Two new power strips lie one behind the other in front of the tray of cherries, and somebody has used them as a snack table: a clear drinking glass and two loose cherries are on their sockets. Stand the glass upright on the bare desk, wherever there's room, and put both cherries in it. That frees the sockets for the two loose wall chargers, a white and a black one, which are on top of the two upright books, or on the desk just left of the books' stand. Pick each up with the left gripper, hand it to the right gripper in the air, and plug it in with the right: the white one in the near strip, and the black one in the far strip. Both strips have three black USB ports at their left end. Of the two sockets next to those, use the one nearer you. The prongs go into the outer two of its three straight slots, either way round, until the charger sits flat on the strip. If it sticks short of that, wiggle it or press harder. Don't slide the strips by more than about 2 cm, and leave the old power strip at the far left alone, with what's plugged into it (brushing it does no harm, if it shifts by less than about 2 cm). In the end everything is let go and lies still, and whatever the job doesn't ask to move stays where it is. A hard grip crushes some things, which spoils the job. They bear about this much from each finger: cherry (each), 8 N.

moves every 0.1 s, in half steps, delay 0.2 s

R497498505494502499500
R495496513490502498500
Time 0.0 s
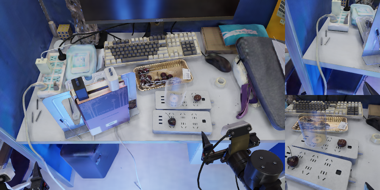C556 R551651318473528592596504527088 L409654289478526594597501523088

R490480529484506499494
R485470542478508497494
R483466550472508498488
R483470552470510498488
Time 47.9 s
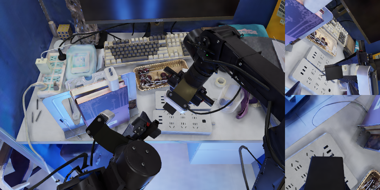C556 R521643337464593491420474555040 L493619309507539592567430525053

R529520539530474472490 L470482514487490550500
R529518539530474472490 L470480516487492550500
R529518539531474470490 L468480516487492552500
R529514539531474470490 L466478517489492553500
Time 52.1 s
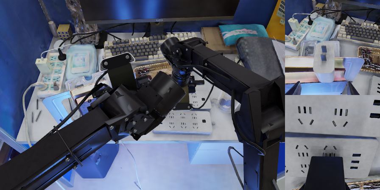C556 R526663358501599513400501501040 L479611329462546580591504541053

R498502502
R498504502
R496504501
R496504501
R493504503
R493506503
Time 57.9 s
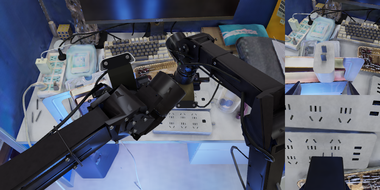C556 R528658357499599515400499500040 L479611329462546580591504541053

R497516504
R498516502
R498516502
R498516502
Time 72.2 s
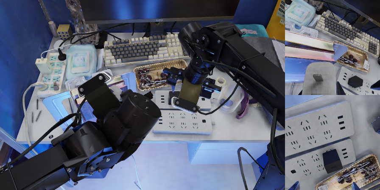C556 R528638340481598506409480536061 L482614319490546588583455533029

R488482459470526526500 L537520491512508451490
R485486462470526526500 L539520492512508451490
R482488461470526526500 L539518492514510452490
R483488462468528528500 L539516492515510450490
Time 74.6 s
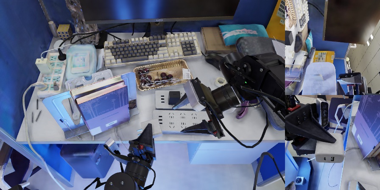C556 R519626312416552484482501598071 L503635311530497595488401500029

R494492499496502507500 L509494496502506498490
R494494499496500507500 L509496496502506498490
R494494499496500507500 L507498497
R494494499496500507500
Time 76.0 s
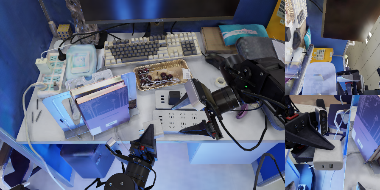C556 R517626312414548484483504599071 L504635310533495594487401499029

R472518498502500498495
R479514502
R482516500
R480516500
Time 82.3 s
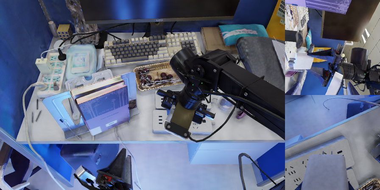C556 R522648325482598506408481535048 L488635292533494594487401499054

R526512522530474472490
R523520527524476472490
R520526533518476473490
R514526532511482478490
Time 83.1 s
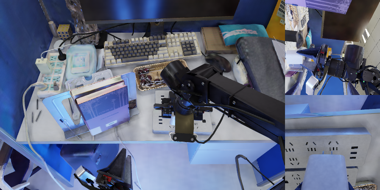C556 R525656332498598519400497507048 L488635292533494594487401499054

R503516513493500494490
R504510509497500493490
R505510507500500492490
R505510505502500492490
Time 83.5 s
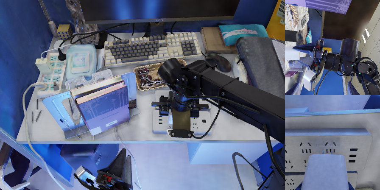C556 R524659334497599514400497506048 L488635292533494594487401499054

R507508506502500492490
R507506508503500495490
R507508506504500493490
R507508506504502493490
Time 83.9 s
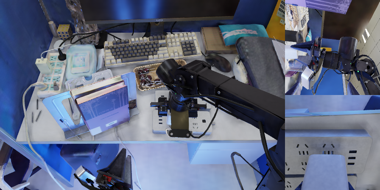C556 R523660334498599514400497506048 L488635292533494594487401499054

R507508504502502492490
R509504504504502493490
R511502504504500493490
R511500504504500493490
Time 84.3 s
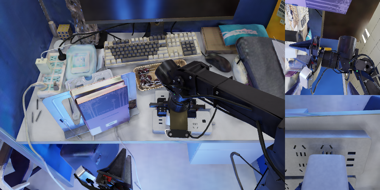C556 R522661334498599514400497505048 L488635292533494594487401499054

R511500504504500493490
R511500504504502493490
R509500504503502495490
R508500502
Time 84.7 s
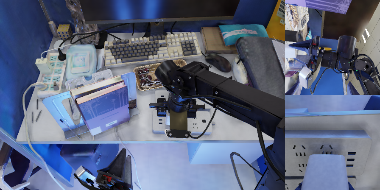C556 R523661335499599515400498505048 L488635292533494594487401499054

R504500501
hold
hold
hold
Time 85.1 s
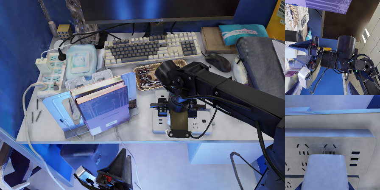C556 R523661335500599515400499506048 L488635292533494594487401499054

R500500502
R499502504
R499502504
R499502506
R499504506
R499506504
R497506504
R498506502
R498508502
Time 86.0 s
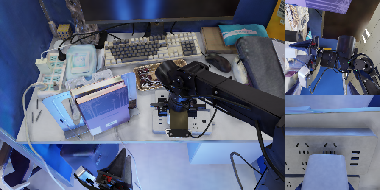C556 R523662336500599515400499506048 L488635292533494594487401499054

R498508502
R496506501
R494506501
R494506501
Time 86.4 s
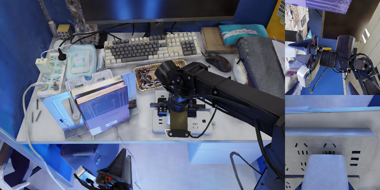C556 R523662336500599515400499506048 L488635292533494594487401499054

R494504501
R493504503
R491504502
R491504502
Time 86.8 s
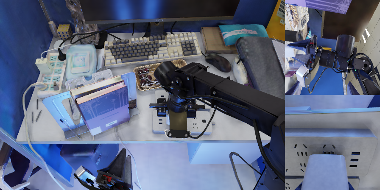C556 R523663336501599515400500506048 L488635292533494594487401499054

R492504500
R492504500
R489504502
R491504504
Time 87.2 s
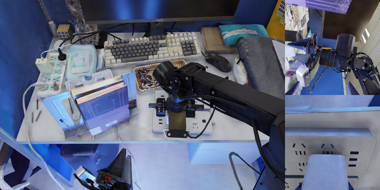C556 R522663336501599516400500506048 L488635292533494594487401499054

R491504504
R495504505
R498502508
R500504508
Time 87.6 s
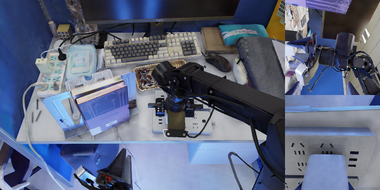C556 R522663336502599516400501506048 L488635292533494594487401499054

R505504507
R501502506
R501502506
R499502506
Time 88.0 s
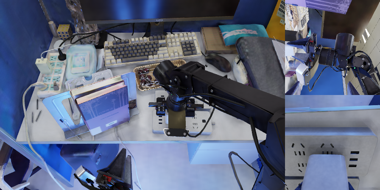C556 R522663337501599514400500507048 L488635292533494594487401499054

R499502506
R501502506
R501502506
R499502506
R499502504
R499502504
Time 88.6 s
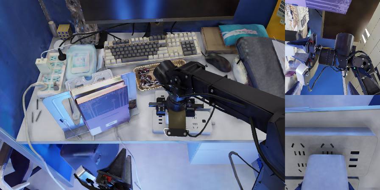C556 R522663337500599515400499506048 L488635292533494594487401499054

hold
hold
hold
hold
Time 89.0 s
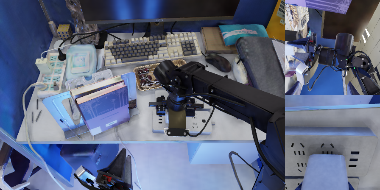C556 R522663337500599515400499506048 L488635292533494594487401499054

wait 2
R501500494508498500490
R501502488516496499490
R501504486521496498490
R499506485521498498490
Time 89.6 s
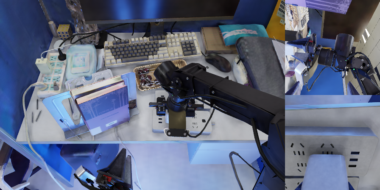C556 R522664337499598521400498506048 L488635292533494594487401499054

R501510488515500499490
R500514490508500500490
R502518492
R502520492
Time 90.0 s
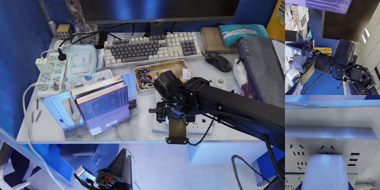C556 R522664336500595532400498505048 L488635292533494594487401499054

R500520492
R500522492
R500520492
R500518492
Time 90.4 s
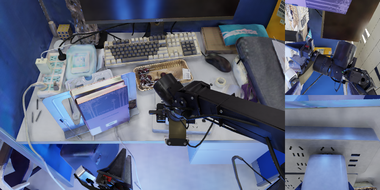C556 R522664335500594534400498505048 L488635292533494594487401499054

R500518492
R500518492
R498516491
R498516489
R500514490
R500514492
R500514490
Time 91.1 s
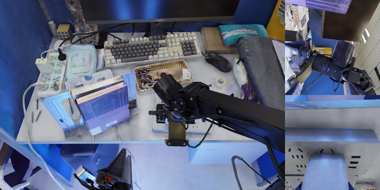C556 R522665336500594534400498505048 L488635292533494594487401499054

R500512490
R500512490
R500512490
R500510492
R500510492
R500510490
R500508490
R500508492
R500508492
R500508490
R500506492
R500506492
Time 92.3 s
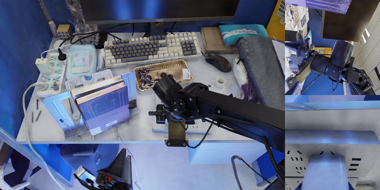C556 R522666336500594534400498505048 L488635292533494594487401499054

R500506492
R500504492
R500504492
R502504492
R501504494
R501504494
R501502494
R501502494
R501504494
R501504494
R501504494
R501502494
R501504494498500500522
R501504494498500500522
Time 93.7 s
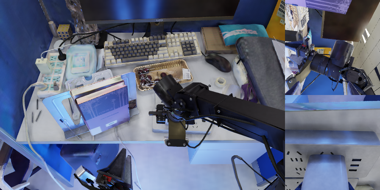C556 R522666336500594534400498505048 L488635292533494594487401499054

R501502494498500500518
R496484511506502501500
R495484513508502502500
R498488510506500499500
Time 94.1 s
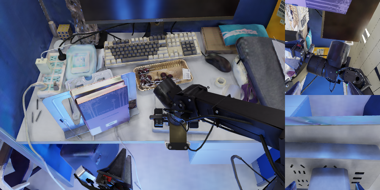C556 R523669333500596529400499504068 L488635292533494594487401499054

R499494506
R499492504
R499490504
R500484502
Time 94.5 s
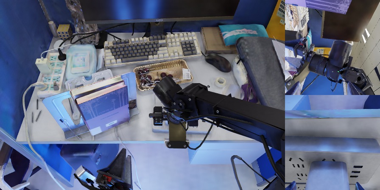C556 R523668334500595531400499504068 L488635292533494594487401499054

R502478498
R504460493
R505444487
R514430474
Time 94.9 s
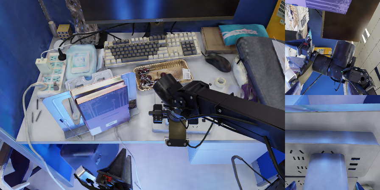C556 R522663335500595532400498504068 L488635292533494594487401499054

R524428464
R534426454
R539428449
R533446458
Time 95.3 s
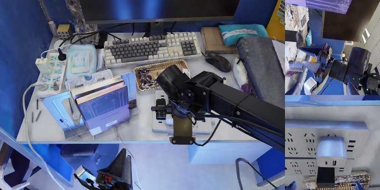C556 R525649330499594533400498503068 L488635292533495594487401499054

R525464468
R512486482
R506496493
hold
